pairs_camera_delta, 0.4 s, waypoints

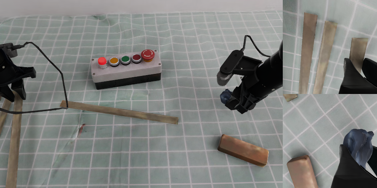R 226 14 562, -22 42 88, 63 -62 46, 32. L -322 3 603, 1 61 80, 97 -19 13, 21. Camera 517, -3 -60 -80

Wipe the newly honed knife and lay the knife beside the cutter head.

R: position x=+0 y=-5 z=-4 rotation rx=+0.7 ry=-0.1 rz=+0.5 grip=-6 | L: position x=-9 y=-6 z=+10 rotation rx=-0.4 ry=+5.0 rz=+4.7 grip=-21
